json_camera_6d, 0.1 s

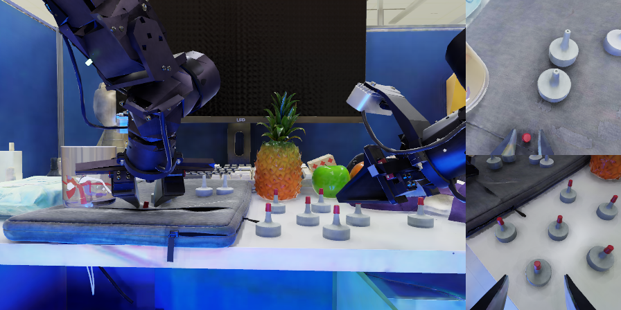R 146 47 397, -58 47 67, 75 -2 66, 48. L -123 66 481, -23 67 71, 95 -1 32, 20. Camera 116, 0 -100 -3
{"right": {"position": [0.146, 0.047, 0.397], "rotation": [-0.323, -0.883, 0.340, 0.750, -0.019, 0.661], "gripper": 0.048}, "left": {"position": [-0.123, 0.066, 0.481], "rotation": [-0.217, -0.746, 0.630, 0.949, -0.009, 0.316], "gripper": 0.020}}

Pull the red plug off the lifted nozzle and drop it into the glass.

{"right": {"position": [0.146, 0.047, 0.397], "rotation": [-0.323, -0.883, 0.341, 0.750, -0.019, 0.662], "gripper": 0.048}, "left": {"position": [-0.127, 0.071, 0.482], "rotation": [-0.212, -0.753, 0.623, 0.945, 0.005, 0.328], "gripper": 0.018}}
